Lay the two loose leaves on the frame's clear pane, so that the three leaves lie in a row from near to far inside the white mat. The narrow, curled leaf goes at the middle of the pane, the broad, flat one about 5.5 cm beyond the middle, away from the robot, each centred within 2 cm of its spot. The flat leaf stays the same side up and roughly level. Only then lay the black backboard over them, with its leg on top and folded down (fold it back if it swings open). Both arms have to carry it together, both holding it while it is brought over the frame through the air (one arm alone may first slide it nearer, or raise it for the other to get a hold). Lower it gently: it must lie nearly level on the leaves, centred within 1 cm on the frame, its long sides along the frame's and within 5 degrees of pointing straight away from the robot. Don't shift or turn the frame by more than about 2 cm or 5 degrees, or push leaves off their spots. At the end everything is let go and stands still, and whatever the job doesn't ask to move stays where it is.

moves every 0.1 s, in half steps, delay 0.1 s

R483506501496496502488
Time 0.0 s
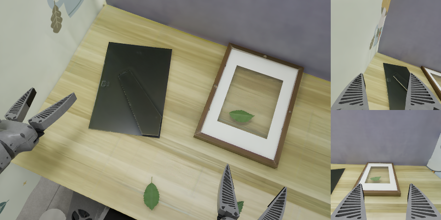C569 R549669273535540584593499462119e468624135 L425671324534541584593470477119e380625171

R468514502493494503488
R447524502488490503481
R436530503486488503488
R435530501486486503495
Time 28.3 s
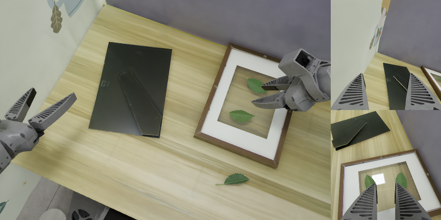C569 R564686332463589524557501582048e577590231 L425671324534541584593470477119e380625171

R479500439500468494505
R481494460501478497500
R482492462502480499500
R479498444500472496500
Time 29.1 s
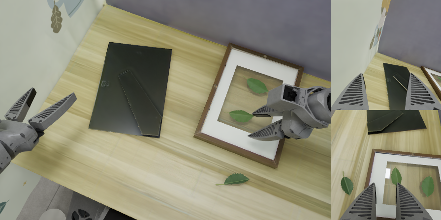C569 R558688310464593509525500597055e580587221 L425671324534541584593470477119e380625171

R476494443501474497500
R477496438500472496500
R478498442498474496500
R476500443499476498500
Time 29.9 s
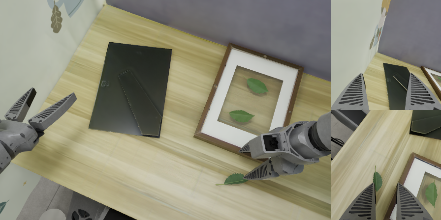C569 R551691286470595496491501600056e582586208 L425671324534541584593470477119e380625171

R487512475500494500500
R490510480500494500500e500484494
R492506486e499478498
R496496500504496500500
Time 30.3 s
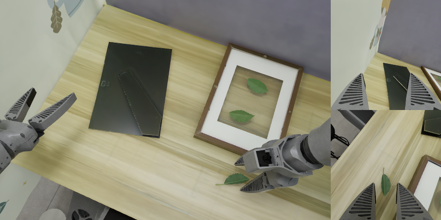C569 R549695280470595494488503599056e582586205 L425671324534541584593470477119e380625171

R493498499
R493502494500496500500
R493504494e500482506
R494506492e500480504
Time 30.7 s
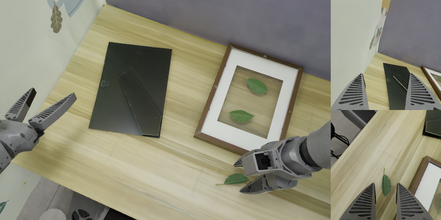C569 R548695278471595494486502599056e582584205 L425671324534541584593470477119e380625171

R496498502
R494498500
R493498499
R496498502
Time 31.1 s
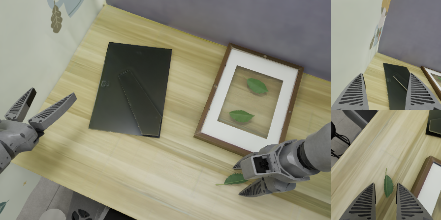C569 R548696277471595494486502599056e582582205 L425671324534541584593470477119e380625171

R497498503
hold
hold
hold
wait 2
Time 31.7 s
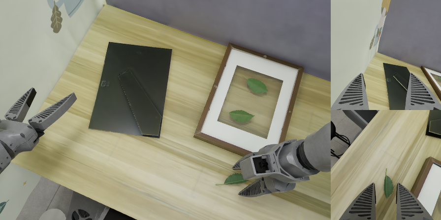C569 R548696277471595494485502599056e582582205 L425671324534541584593470477119e380625171

R498500501501498502495
R500502500500498500495
R500506500500500500494
R503508501502500499494
R504520500500500500494
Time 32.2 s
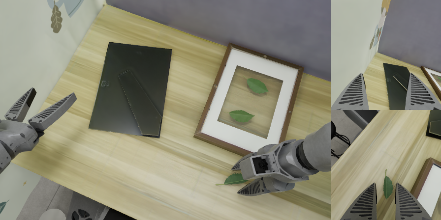C569 R547697278470595494484501599047e582582206 L425671324534541584593470477119e380625171

R502532499500500500494e499502513
R499526498500500500494
R500518494498500501494
R500512496498500501494
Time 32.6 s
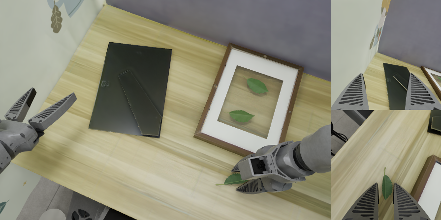C569 R548701278470595495485501599039e582583207 L425671324534541584593470477119e380625171

R500510496500500500494
R499504498500500500494
R500504496500500500494
R500502496499500498494
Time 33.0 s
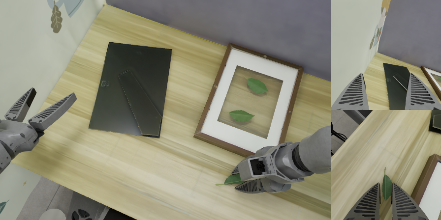C569 R548702278470595495485501599029e582583208 L425671324534541584593470477119e380625171

R500502496499500498494
R504502498499500498494
R506502498500500500494
R504502498500500500494
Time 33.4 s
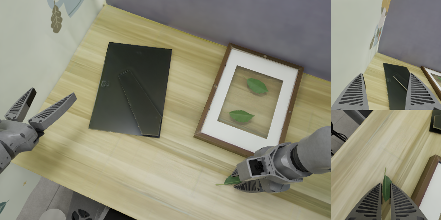C569 R547702278471595495485501599019e582583208 L425671324534541584593470477119e380625171

R501502497498500501494
R499502498498500501494
R497500499500500500495
R496498502500500500495
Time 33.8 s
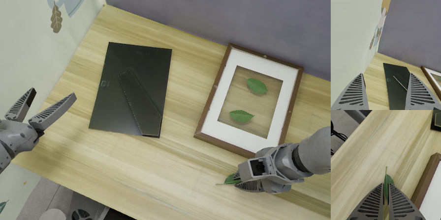C569 R548703277471595494485501599009e582583208 L425671324534541584593470477119e380625171

R502498504500500500495
hold
hold
hold
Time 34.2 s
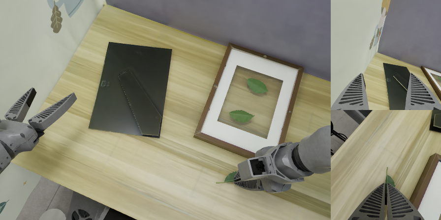C569 R548702278471595494485501599002e582583208 L425671324534541584593470477119e380625171

hold
R499486498
R499472498
R499448503
R502432504
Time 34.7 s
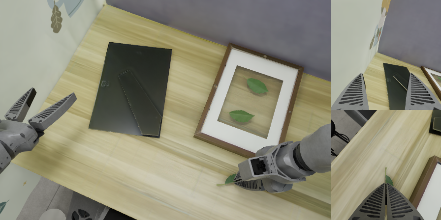C569 R547699277470595493484502599000e581582207 L425671324534541584593470477119e380625171

R503454507
R503484507
hold
hold
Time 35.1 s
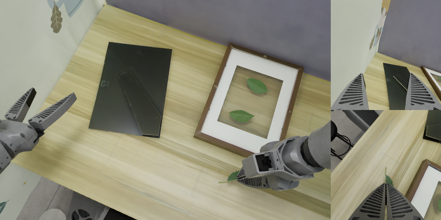C569 R548692278471595494484501599000e581580205 L425671324534541584593470477119e380625171

hold
hold
R507492521500508500500
R513482542500514500500
R521482561501518497500
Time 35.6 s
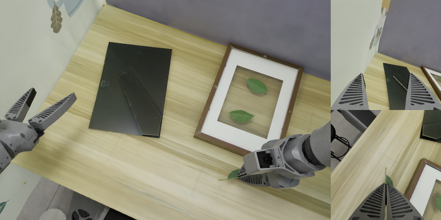C569 R549689282470595496490501599000e581580207 L425671324534541584593470477119e380625171

R520486565499520498500
R522488569500520500500
R516496543499512498500
R514502544499512498500
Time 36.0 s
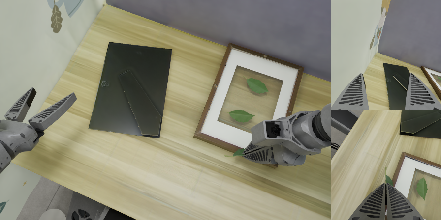C569 R552687293470595499503502600000e581578214 L425671324534541584593470477119e380625171

R516502565500516500500
R521506571499518498500
R515510546499512498500
R513508547499512498500
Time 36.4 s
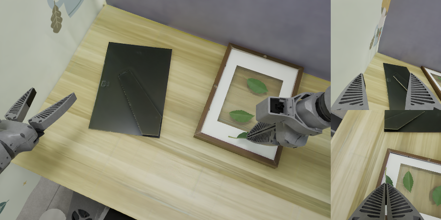C569 R555687304470595503513502599000e579579222 L425671324534541584593470477119e380625171

R515506563500516500500
R519508572500518500500
R515510546499512498500
R512512545499512498500
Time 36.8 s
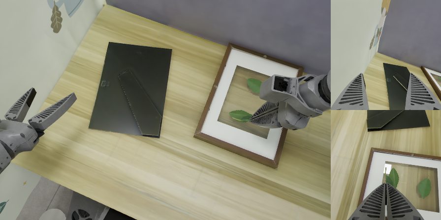C569 R559687316470595506524501597000e577581230 L425671324534541584593470477119e380625171

R513510562500516500500
R517514569500516500500
R514532561500512500500
R511548554499508498500
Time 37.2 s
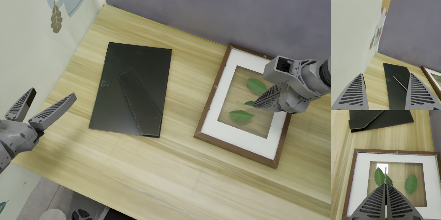C569 R563689328471595510535501594000e574585238 L425671324534541584593470477119e380625171

R502540532
R493528516
R494522511501500502500
R493516509501500502508
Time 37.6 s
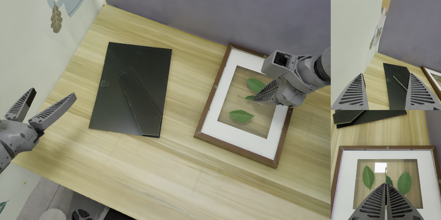C569 R565695334473596510538501592000e570592245 L425671324534541584593470477119e380625171

R493508505501498502508
R493504503500498500521
R493500503500498500518
R495500504500498500510
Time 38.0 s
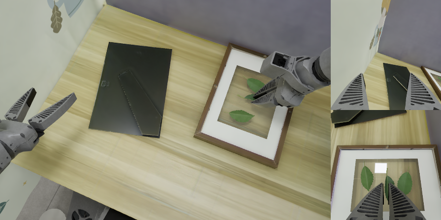C569 R564697334472596510538501592016e569594246 L425671324534541584593470477119e380625171

R497498503
R494500502
R494500502
hold
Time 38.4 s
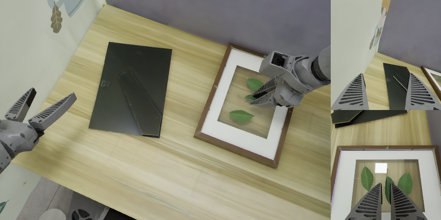C569 R564697335472596510538502593021e569594246 L425671324534541584593470477119e380625171

R501490502500500500513
R502480499500500500513
R506454500500500500523
R512436497500502500518
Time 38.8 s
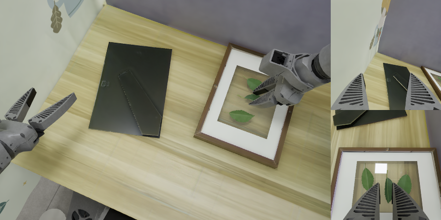C569 R563694335472595510537502593036e569592246 L425671324534541584593470477119e380625171

R513446499502502499510
R512466497
R510486494
R508496494
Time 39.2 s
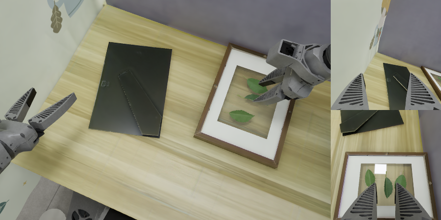C569 R564685335471595511537500593049e570587244 L425671324534541584593470477119e380625171

R507500495
R507502495
R507502495
R507502495
R505500496
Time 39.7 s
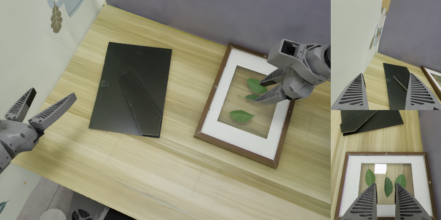C569 R565685335472595511537501593049e570587244 L425671324534541584593470477119e380625171

hold
hold
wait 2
R484500502500504500505 L501502497504502505495
R466502506501508502505 L502504495506504508495
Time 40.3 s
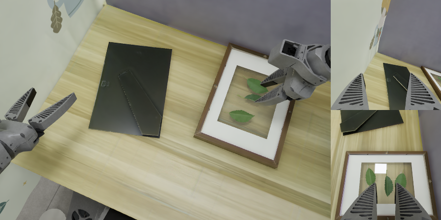C569 R564685334472595511538501592050e571586243 L425671325534541585593471477118e379625171

R444500510504514505507 L506506489510506513490e437474509
R433500510504518505505 L507506486514508518493e424470514
R432500509502516504500 L510510483514512518500
R431498511503516503505 L509510485512510519493
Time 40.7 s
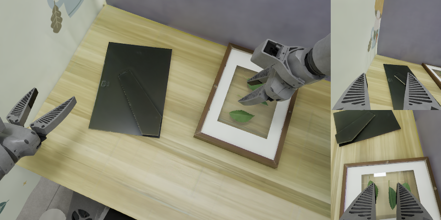C569 R553686336471595515547500588056e572583241 L426671323534537586594482471107e370621172

R425498513504516505505 L509508485512510519493
R427498511504516505500 L507508486514510518500e468486511
R451500507503510503500e501510497 L504506490510506513500e476490510
R450500505503510503505e500514500 L506506489510506513494
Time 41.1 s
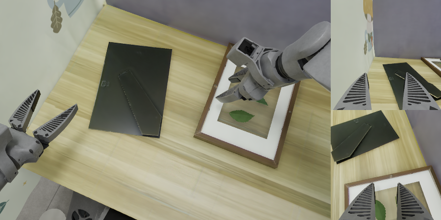C569 R540686338471593521557499582059e572582241 L427672321535534587593497464100e365618174

R438508506502514504505 L506506489513508516494
R424506505502514504500 L507508486514510518500
R448504504501508502500 L506506489509506511500
R447506502502508504505 L506506489509506511493
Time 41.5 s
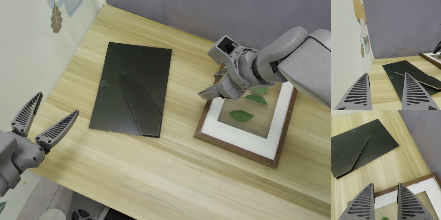C569 R528686340471592525564499577063e572583242 L428673319536530588591510460094e362617175

R432504509502514506505 L506506489513508516493
R422508504502514504500 L507506486514508518500
R447508502501508502500e491526515 L507504491509506511500
R444506501501508502505e491532515 L507504491509506511494
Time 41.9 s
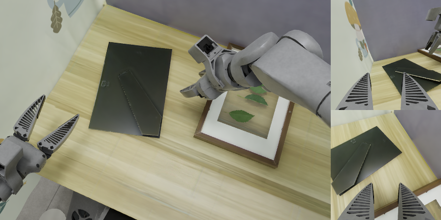C569 R516686342471591530571499571067e570585245 L429674317537527589587523457087e360617176

R436512503502514504505 L506504489514508518494
R423512502500512504500 L510506487516510517500
R446508501499508503500 L507504491509508511500
R444506501502508504506 L505504491510506513493
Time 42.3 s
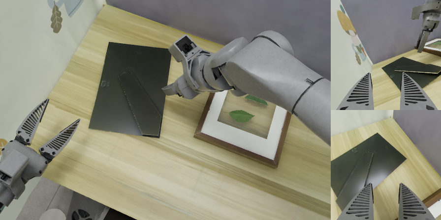C569 R505687343472590534577500564070e567590248 L430675315539524589582536455081e358617177

R431504507503512503505 L506504489513508516493
R417506508504512505500 L509506485514510518500
R438504506502508506500e480532519 L508502492512506513500
R440508505502508504500e477538518 L508504492512506513493
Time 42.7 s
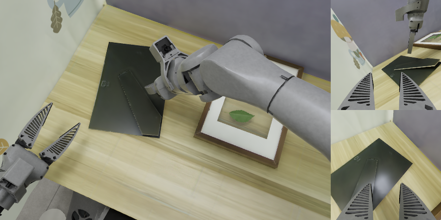C569 R493688344474589538582499558074e564594252 L431676313541521589575548454074e357617178

R434520503501512502500 L510506487514510518493
R427522502502510504500 L507506486514510518500
R428526508502508506500 L509506485517510521494
R430538509502508506500 L512508482521514526494
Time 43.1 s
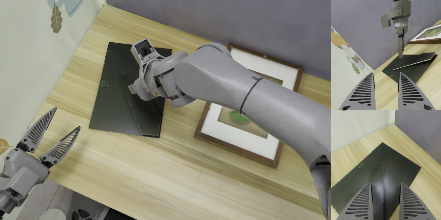C569 R482691345476588541586500552074e558600256 L433677310543518588565562456066e355617180

R453526506502506504500 L508506488513510516500
R468516500 L508508488514508518495
R476514505 L511508485521512526495
R482510503e490520502 L512514482522514528493
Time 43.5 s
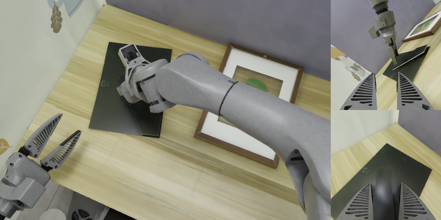C569 R474697346476587542587500549074e554605259 L435679307548513587548579461057e354618181

R492504501e495516498 L510518483522514528500
L511520485523514529494
L511522485523514529500
L505522487523514529494
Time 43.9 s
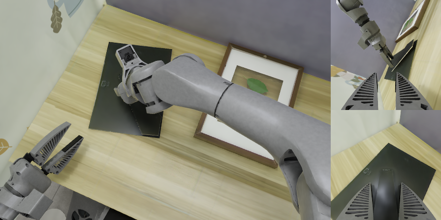C569 R473697346476587542587501549074e553607259 L438682303554510584529591470050e353619183

L504522488522514528500
L502514495513508516500
L501512497511506515500
L502512495514506518500
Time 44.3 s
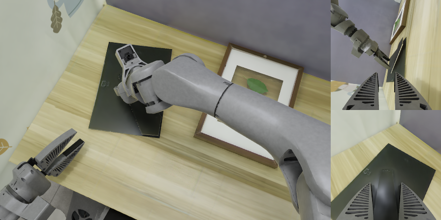C569 R473697346476587542587501549074e553607259 L439685301559509580512597480045e351621186

L501512493513506516500
L502510495509506511500
L503508497508504510495
L501508497509504511495
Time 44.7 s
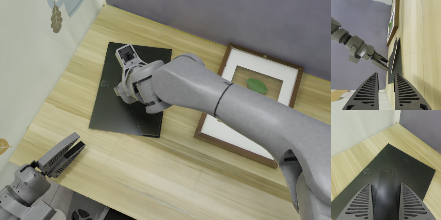C569 R473697346476587542587501549074e553607259 L440687299562509578502599488043e350621187

L502508495509504511500
L502508495509506511500
L501506497506504508500
hold
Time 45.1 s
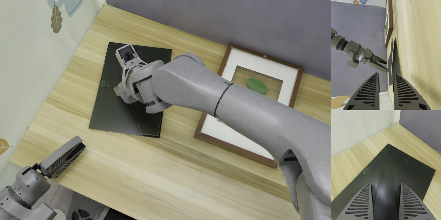C569 R473697346476587542587501549074e553607259 L441689298563509577494600493040e350622187

hold
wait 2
R500504500
R498508501
R498512501
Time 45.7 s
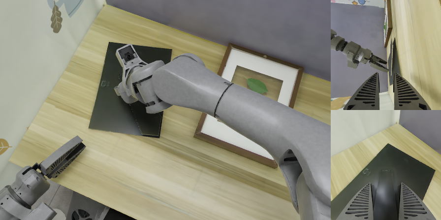C569 R473698347476587542587501549074e553608259 L441689298564509577493600494040e350622188

R496512500499500503494
R493514499499500503494
R496514500
R493508499
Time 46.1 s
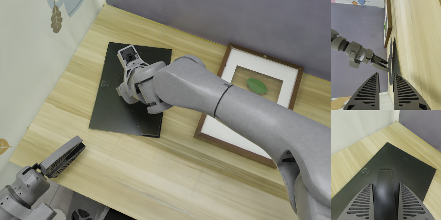C569 R474700347476587542588501548068e552609259 L441689298564509577493600494040e350622188

R493506499
R493508499
R493508499
R493508499
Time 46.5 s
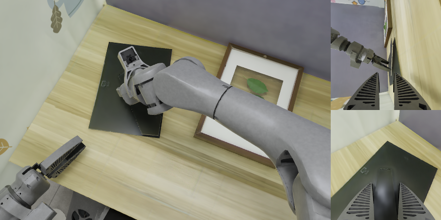C569 R474701347476587542588501548068e552610259 L441689298564509577493600494040e350622188

R493506499
R493506499
R493506499
R495506498
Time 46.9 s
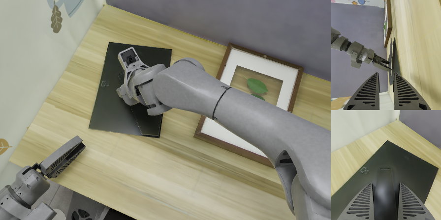C569 R473702347476587542588501548068e552610259 L441689298564509577493600494040e350622188

R495506498
R493504499
R496504500
R496504500
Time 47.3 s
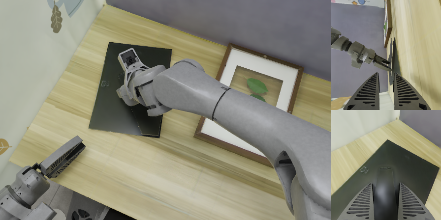C569 R474703347476587542588501548068e552610259 L441689298564509577493600494040e350622188

R493506499
R493506499
R493506499
R496504500
R500500500
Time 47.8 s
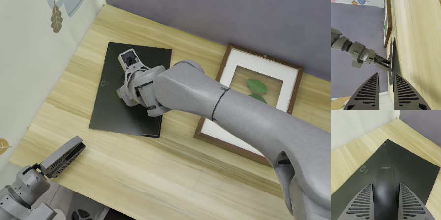C569 R473703347476587542588501548068e552611259 L441689298564509577493600494040e350622188

hold
hold
hold
R498500501500500500492
R498500501500500500492
